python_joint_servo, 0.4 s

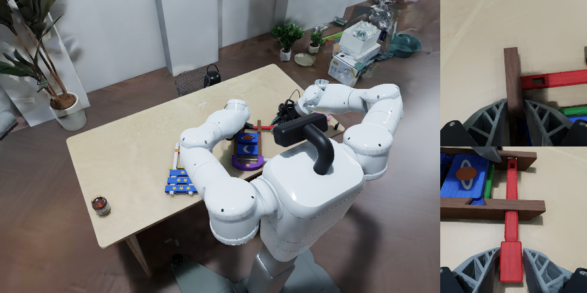R joints -18 -30 -17 -68 55 0 40, 484 -284 29, 32 55 -77, 88 -47 3, 22. L joints 17 -90 12 -53 -108 38 27, 544 -117 26, 38 -25 -89, -55 -83 0, 16. Camera -277 364 1099, 56 -27 -78, -43 -90 0
right.servo_j([-0.306, -0.523, -0.303, -1.192, 0.954, -0.006, 0.692])
right.gripper.move(0.022)
left.servo_j([0.302, -1.569, 0.204, -0.925, -1.880, 0.661, 0.473])
left.gripper.move(0.016)

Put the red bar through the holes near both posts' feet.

right.servo_j([-0.304, -0.539, -0.301, -1.192, 0.958, 0.012, 0.680])
right.gripper.move(0.015)
left.gripper.move(0.000)
